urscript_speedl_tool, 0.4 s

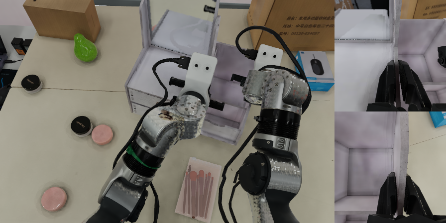R 202 529 368, 20 83 52, 93 1 -37, 6. L 82 481 368, 31 42 85, 94 1 -35, 5. Camera 668, 0 86 51, 100 0 0

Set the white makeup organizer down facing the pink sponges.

speedl(in_tool([-0.014, 0.017, -0.021, -0.21, 0.01, 0.33]), a=5) # right
rq_move(255) # right
speedl(in_tool([0.011, 0.005, 0.015, -0.35, 0.00, 0.15]), a=5) # left
rq_move(255) # left
